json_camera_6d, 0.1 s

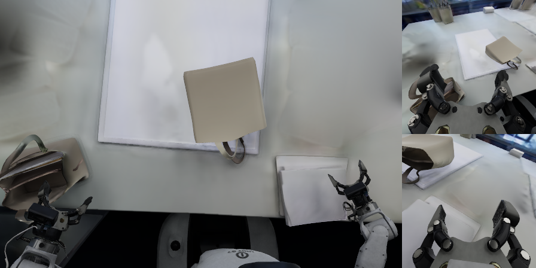R 507 117 1442, -40 -88 27, 88 -45 -17, 110. L -365 151 1126, 31 -90 32, 94 34 5, 114. Camera 1598, 4 -6 -100
{"right": {"position": [0.507, 0.117, 1.442], "rotation": [-0.270, -0.168, -0.948, 0.877, -0.449, -0.171], "gripper": 0.110}, "left": {"position": [-0.365, 0.151, 1.126], "rotation": [0.153, -0.288, -0.945, 0.940, 0.338, 0.049], "gripper": 0.114}}

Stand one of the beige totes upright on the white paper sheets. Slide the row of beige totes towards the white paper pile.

{"right": {"position": [0.487, 0.111, 1.441], "rotation": [-0.328, -0.098, -0.940, 0.852, -0.461, -0.249], "gripper": 0.103}, "left": {"position": [-0.381, 0.169, 1.129], "rotation": [0.140, -0.279, -0.950, 0.950, 0.308, 0.049], "gripper": 0.109}}
